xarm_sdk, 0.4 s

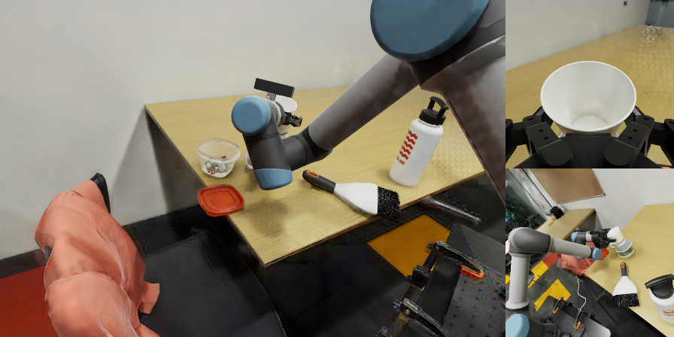R 694 -176 190, 32 -88 -34, -94 -34 0, 79. Camera 254 526 530, 49 -68 -54, -75 -64 13
arm.set_servo_cartesian([694.3, -175.6, 189.7, -179.8, -70.1, -70.1])
arm.set_gripper_position(790)

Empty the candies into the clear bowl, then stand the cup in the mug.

arm.set_servo_cartesian([692.9, -176.6, 185.7, -179.7, -70.0, -70.1])
